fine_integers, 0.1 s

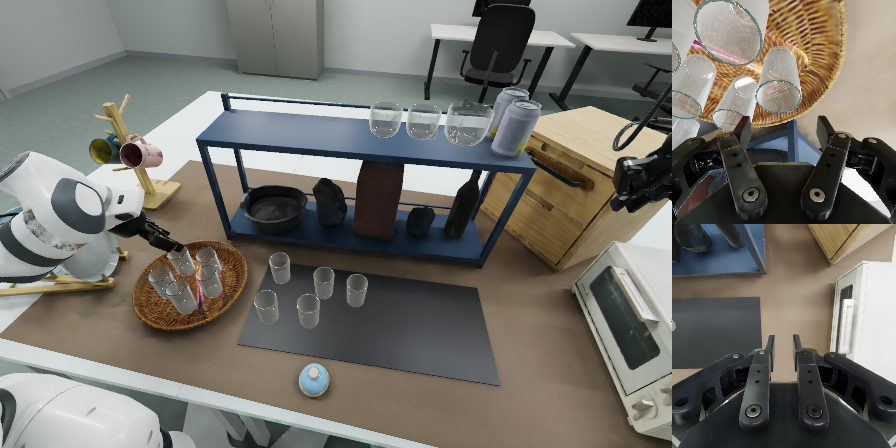R 437 -374 399, 26 2 -97, 2 -100 -1, 22. L 420 539 123, 41 -24 -88, 50 87 -1, 69. Camera -36 26 700, 72 13 -68, 19 -98 2
43724,-37393,39944,-31004,-350,-4075,2158,42011,53915,12341,6798,25650,-1836,6886

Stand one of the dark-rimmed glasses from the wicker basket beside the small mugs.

43828,-37305,40425,-31046,-759,-4079,2172,41891,53332,12520,6826,25408,-1866,6859
